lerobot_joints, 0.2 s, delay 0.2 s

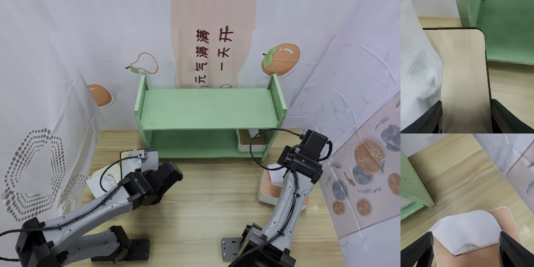R joints -33 62 62 -53 0 0, 242 -386 232, 51 -33 -79, -54 -84 0, 63. L joints -52 63 49 -54 -45 -51, 233 128 187, 72 23 -65, 20 -97 -13, 43. Camera -135 -37 951, 57 -2 -82, -2 -100 1
{"right_j1.pos": -33.2, "right_j2.pos": 62.0, "right_j3.pos": 62.0, "right_j4.pos": -52.6, "right_j5.pos": -0.5, "right_j6.pos": -0.2, "right_grip.pos": 64, "left_j1.pos": -51.6, "left_j2.pos": 62.8, "left_j3.pos": 48.8, "left_j4.pos": -53.9, "left_j5.pos": -45.5, "left_j6.pos": -50.6, "left_grip.pos": 44}

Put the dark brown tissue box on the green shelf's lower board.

{"right_j1.pos": -33.2, "right_j2.pos": 62.0, "right_j3.pos": 62.0, "right_j4.pos": -52.6, "right_j5.pos": -0.5, "right_j6.pos": -0.2, "right_grip.pos": 65, "left_j1.pos": -61.9, "left_j2.pos": 73.6, "left_j3.pos": 46.7, "left_j4.pos": -30.4, "left_j5.pos": -44.4, "left_j6.pos": -50.0, "left_grip.pos": 0}
